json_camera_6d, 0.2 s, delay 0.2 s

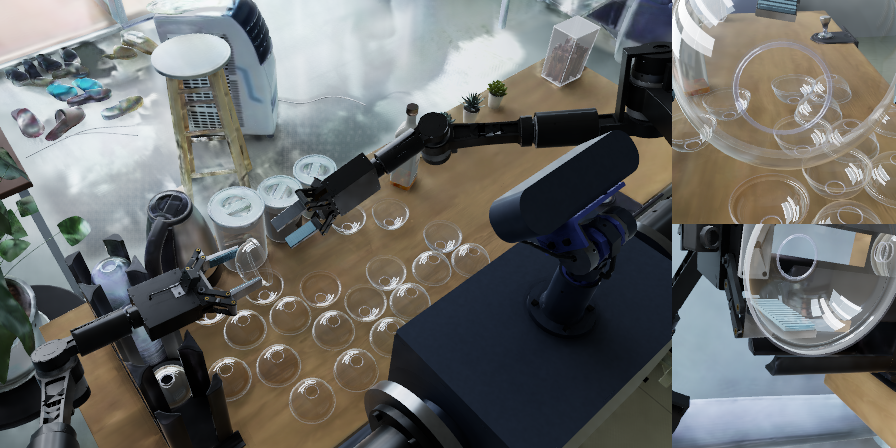R -100 21 1055, -81 58 -7, 18 36 91, 83. L -162 79 1060, 81 -36 45, 57 64 -52, 75. Camera 1114, 0 -67 -74
{"right": {"position": [-0.100, 0.021, 1.055], "rotation": [-0.555, -0.730, 0.398, 0.183, 0.360, 0.915], "gripper": 0.083}, "left": {"position": [-0.162, 0.079, 1.060], "rotation": [0.100, -0.680, -0.727, 0.571, 0.637, -0.518], "gripper": 0.075}}

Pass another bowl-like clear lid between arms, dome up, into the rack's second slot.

{"right": {"position": [-0.084, 0.011, 1.072], "rotation": [-0.568, -0.747, 0.345, 0.179, 0.298, 0.938], "gripper": 0.084}, "left": {"position": [-0.179, 0.083, 1.052], "rotation": [0.196, -0.654, -0.731, 0.557, 0.688, -0.466], "gripper": 0.074}}
